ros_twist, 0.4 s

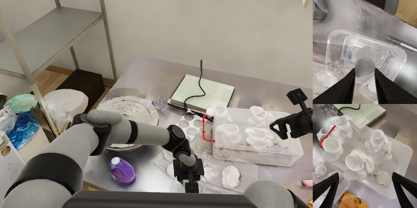R 487 -401 254, 64 29 -71, 42 -91 1, 90. L 363 -78 64, -7 0 -100, -7 100 1, 32. Camera -92 -7 906, 71 5 -70, 4 -100 -3

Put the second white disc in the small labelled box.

right_twist: {linear: {x: 0.000, y: 0.000, z: 0.000}, angular: {x: 0.00, y: 0.00, z: 0.00}}
right_gripper: {position: 0.090}
left_twist: {linear: {x: -0.002, y: -0.001, z: -0.052}, angular: {x: 0.00, y: 0.00, z: 0.00}}
left_gripper: {position: 0.027}
